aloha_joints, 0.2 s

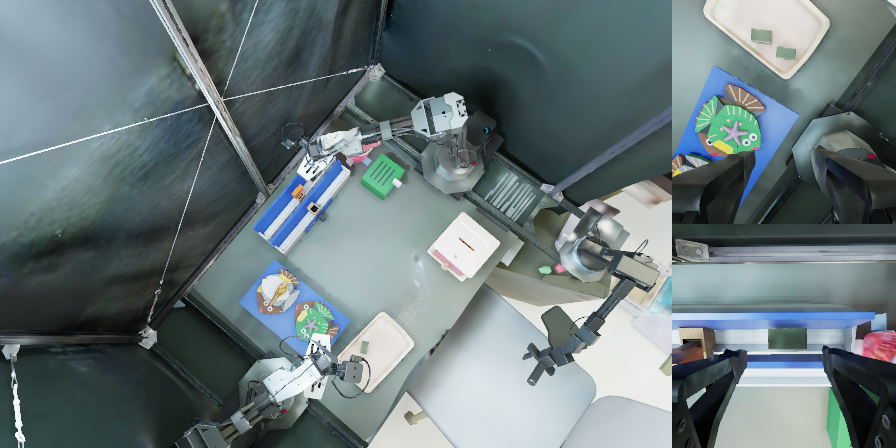R joints -43 14 -1 -8 69 51, 319 -149 149, 18 1 -98, 0 -100 -1, 61. L joints -16 -34 30 0 92 42, -43 295 237, -1 -2 -100, -51 86 -1, 52. Camera -40 195 1511, 14 -17 -97, -78 -62 -1
[-0.285, -0.600, 0.529, -0.004, 1.611, 0.737, 0.85, -0.753, 0.238, -0.024, -0.135, 1.207, 0.886, 1.00]

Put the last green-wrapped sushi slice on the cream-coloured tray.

[-0.292, -0.585, 0.537, -0.003, 1.611, 0.733, 0.86, -0.759, 0.248, 0.008, -0.137, 1.177, 0.890, 1.00]
